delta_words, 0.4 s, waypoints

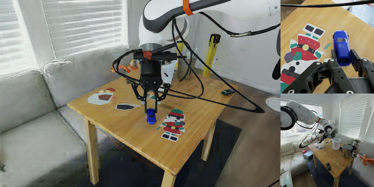R 38 367 499, 0 77 -64, -100 -1 -1, 32. Camera 420, 0 52 85, 100 0 0

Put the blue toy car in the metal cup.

R right 79 up 90 away 131 tipaway 13 cw 19 tipright 3 close 32
